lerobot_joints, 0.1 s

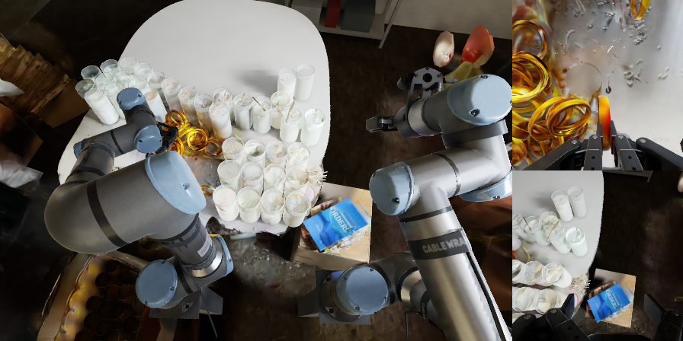R joints -72 -52 -112 -77 82 16, 370 -332 429, 49 1 -87, 0 -100 -1, 88. L joints -62 -95 -118 -57 90 134, 471 380 116, 0 0 -100, -96 27 0, 12. Camera -88 -9 1011, 49 3 -87, 3 -100 -2
{"right_j1.pos": -71.5, "right_j2.pos": -52.4, "right_j3.pos": -112.2, "right_j4.pos": -77.1, "right_j5.pos": 81.8, "right_j6.pos": 16.4, "right_grip.pos": 100, "left_j1.pos": -61.6, "left_j2.pos": -94.6, "left_j3.pos": -118.2, "left_j4.pos": -57.0, "left_j5.pos": 90.0, "left_j6.pos": 133.9, "left_grip.pos": 14}

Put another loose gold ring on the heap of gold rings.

{"right_j1.pos": -71.5, "right_j2.pos": -52.4, "right_j3.pos": -112.2, "right_j4.pos": -77.1, "right_j5.pos": 81.8, "right_j6.pos": 16.4, "right_grip.pos": 100, "left_j1.pos": -61.8, "left_j2.pos": -95.7, "left_j3.pos": -118.9, "left_j4.pos": -55.3, "left_j5.pos": 90.0, "left_j6.pos": 133.7, "left_grip.pos": 0}
